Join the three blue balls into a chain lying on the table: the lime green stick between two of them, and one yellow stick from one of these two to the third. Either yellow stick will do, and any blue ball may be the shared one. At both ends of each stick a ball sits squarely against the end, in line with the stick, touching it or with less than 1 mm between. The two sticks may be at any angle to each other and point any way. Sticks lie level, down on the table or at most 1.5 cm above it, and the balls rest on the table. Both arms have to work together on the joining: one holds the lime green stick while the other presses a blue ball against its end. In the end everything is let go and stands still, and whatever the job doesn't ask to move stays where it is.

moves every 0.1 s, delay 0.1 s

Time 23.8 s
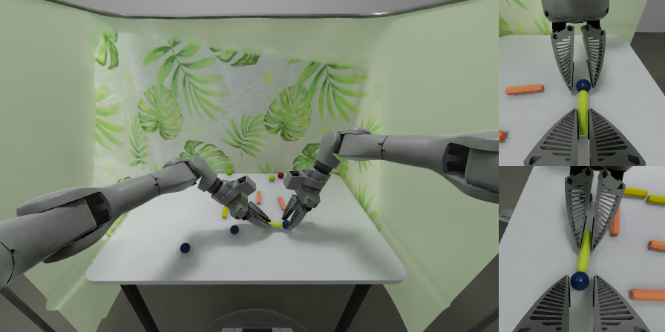C530 R535640388463593495486500599043e598545314 L519640388572569500500500400017e420550317 E500530

R502505498 L499505501500500500521
R502504498e500496501 L499502501500500500521
R502504498e500496501 L499500501500500500517
R501498502
hold
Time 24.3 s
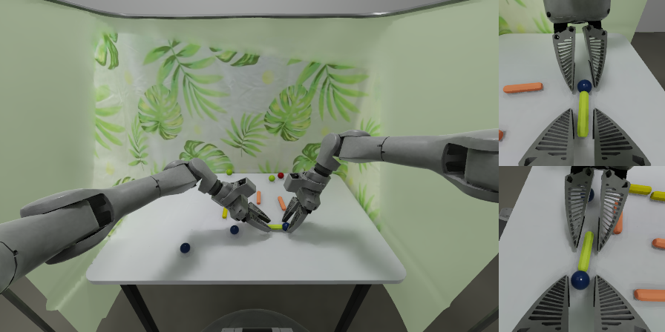C530 R535641387463593494486500599045e598545314 L519641388572569500500500400035e420550317 E500530

hold
R503502500
R502502500 L495488500
R502501499 L490476500500500501500
L481471502500499503507
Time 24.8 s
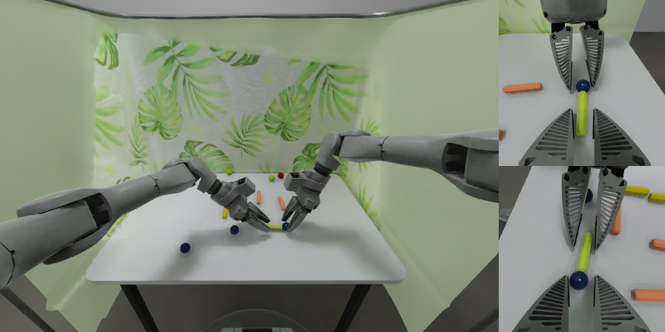C530 R536642387463593494486500599045e598545315 L517638387571570499499500400035e418549316 E500530

L475471501500499504506
L475473501500500503500
Re500492502 L471484499500500504516
Re500491502 L466493498500499506516e483480495
R496495505 L463497497500499507508e484480494
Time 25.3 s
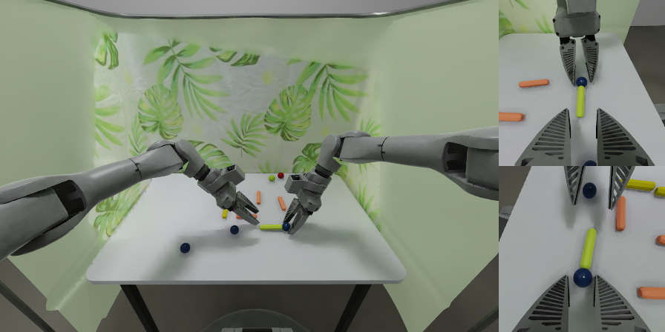C530 R536642387464593494485500599045e598544315 L504630385565576498499499400054e409541314 E500530

R496497500 L463493501501499507500
R495495499 L463497498501500508500
R495493500 L465499498500499508500
R491490500 L471498498500499506500
R488488499 L475498498500500505500
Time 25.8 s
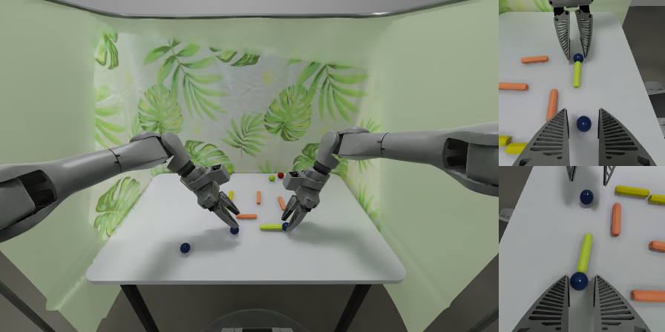C530 R535640387463593494485500599045e598542315 L488629384556583499499500400055e404535311 E500530

R491491499 L484499499500500503500
R490495499500504502500e502489502 L494498502e498488501
R487497499499507503500e504490500 L498499501e500488502
R491499501500507502500 L500492507
R492501500500507502500 L500494504
